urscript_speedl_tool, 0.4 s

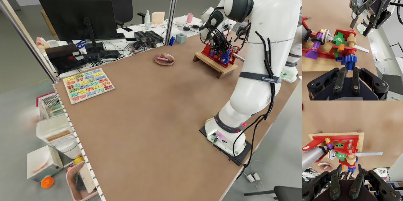R 724 404 992, -43 86 -27, 54 1 -84, 61. L 619 457 925, 72 68 -12, 44 -58 -68, 20. Camera 669, 5 76 65, 100 -7 0

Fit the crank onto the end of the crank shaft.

speedl(in_tool([0.000, 0.002, -0.001, 0.00, 0.00, 0.00]), a=5) # right
rq_move(82) # right
speedl(in_tool([0.000, 0.000, 0.000, -0.01, 0.00, -0.01]), a=5) # left
rq_move(255) # left
